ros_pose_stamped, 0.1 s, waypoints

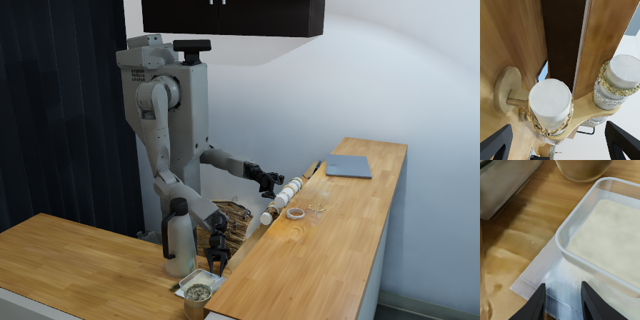R 479 -610 19, 28 -81 -52, -95 -31 -5, 30. L 550 -58 136, 78 -61 -15, 17 -2 99, 78. Base. Head -60 42. Camera 1038 -1832 960, -33 88 -34, 93 36 0
right_pose: {position: {x: 0.4787, y: -0.6103, z: 0.0188}, orientation: {x: 0.698, y: -0.523, z: 0.407, w: 0.272}}
right_gripper: {position: 0.0299}
left_pose: {position: {x: 0.5504, y: -0.0578, z: 0.1358}, orientation: {x: 0.665, y: 0.362, z: 0.261, w: 0.599}}
left_gripper: {position: 0.0781}
base: {forward: 0.0000, left: 0.0000, turn_left: 0.000}
head: {pan: -1.043, tilt: 0.728}

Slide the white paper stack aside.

right_pose: {position: {x: 0.4787, y: -0.6103, z: 0.0189}, orientation: {x: 0.708, y: -0.521, z: 0.396, w: 0.265}}
right_gripper: {position: 0.0339}
left_pose: {position: {x: 0.5509, y: -0.0575, z: 0.1362}, orientation: {x: 0.665, y: 0.362, z: 0.258, w: 0.600}}
left_gripper: {position: 0.0798}
head: {pan: -1.027, tilt: 0.728}
